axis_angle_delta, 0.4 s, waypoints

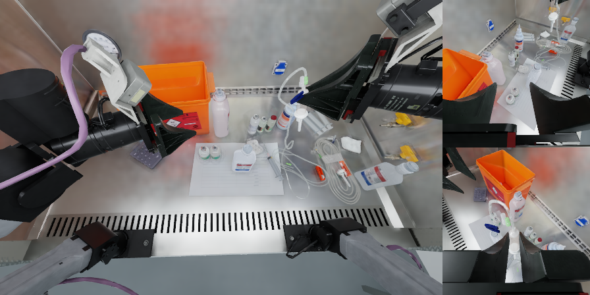R 265 -172 344, 58 76 -30, 81 -58 7, 17. L 251 70 285, 50 -85 -18, -86 -50 -1, 63. Camera 52 -4 559, 44 -2 -90, -3 -100 0

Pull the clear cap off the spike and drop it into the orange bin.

right position: -2.1 7.1 1.3; rotation: 0.78 -0.17 0.60 22.5; gripper: 0.0
left position: -1.5 -8.0 -2.5; rotation: -0.45 -0.10 -0.89 17.2; gripper: 5.8
